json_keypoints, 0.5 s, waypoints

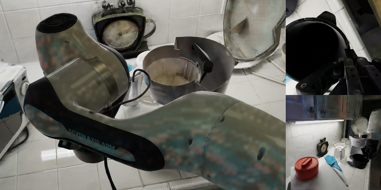R 331 27 204, 0 1 -100, -85 52 1, 5. Camera -215 14 920, 67 -17 -72, -25 -97 0
{"arm": {"points": [332.0, 26.0, 323.9, 341.9, 20.7, 203.8, 320.9, 33.6, 204.0]}}

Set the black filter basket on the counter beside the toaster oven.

{"arm": {"points": [330.0, 30.4, 233.0, 339.3, 25.7, 113.1, 322.3, 36.2, 113.0]}}
